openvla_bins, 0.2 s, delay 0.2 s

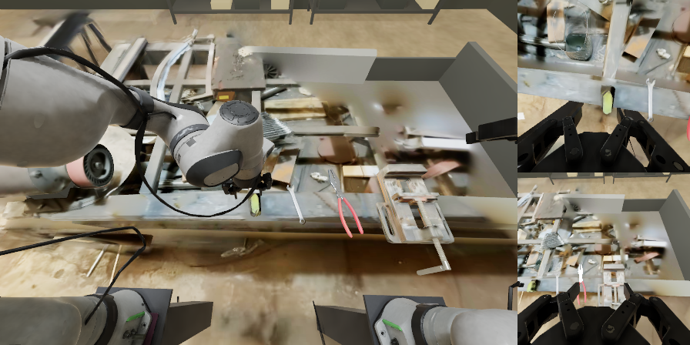R 468 -68 414, 4 4 100, 100 1 -4, 88. L -34 69 662, 0 50 87, 99 -12 7, 75. Camera 715, -1 -52 -86

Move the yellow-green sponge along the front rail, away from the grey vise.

128 128 128 128 128 128 255 127 128 128 128 128 128 217
